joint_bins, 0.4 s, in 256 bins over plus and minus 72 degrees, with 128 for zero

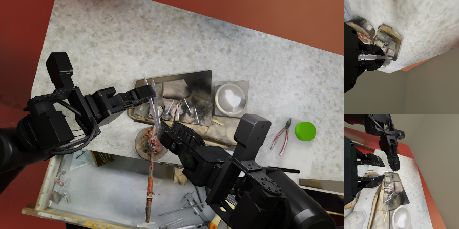R joints -27 -47 32 -142 -132 29 -75, 356 -27 189, 45 51 -73, 18 -86 -48, 31. L joints -5 30 -16 -125 134 17 59, 431 31 136, 48 -68 -55, 39 -39 83, 11. Camera 310 72 743, 14 -17 -98, 19 -96 20

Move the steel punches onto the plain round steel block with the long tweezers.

126 135 135 137 137 131 131 77 128 128 128 128 128 128 128 0
